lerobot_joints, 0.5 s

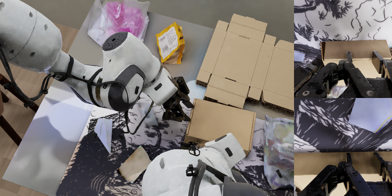R joints -97 -31 127 -163 -13 210 47, 415 -135 29, 51 3 -86, -5 100 0, 41. L joints -155 -44 127 -129 -3 172 73, 494 -60 52, 3 -58 -81, 100 5 1, 40. Camera 75 -74 960, 42 14 -90, 32 -95 0
{"right_j1.pos": -97.2, "right_j2.pos": -31.5, "right_j3.pos": 126.8, "right_j4.pos": -163.3, "right_j5.pos": -12.8, "right_j6.pos": 209.9, "right_j7.pos": 47.3, "right_grip.pos": 46, "left_j1.pos": -155.2, "left_j2.pos": -44.1, "left_j3.pos": 126.9, "left_j4.pos": -129.4, "left_j5.pos": -2.6, "left_j6.pos": 171.7, "left_j7.pos": 73.0, "left_grip.pos": 45}

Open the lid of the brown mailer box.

{"right_j1.pos": -84.5, "right_j2.pos": -23.6, "right_j3.pos": 114.0, "right_j4.pos": -166.1, "right_j5.pos": -9.2, "right_j6.pos": 204.2, "right_j7.pos": 40.9, "right_grip.pos": 45, "left_j1.pos": -155.5, "left_j2.pos": -45.2, "left_j3.pos": 127.6, "left_j4.pos": -129.0, "left_j5.pos": -0.9, "left_j6.pos": 172.0, "left_j7.pos": 72.0, "left_grip.pos": 46}
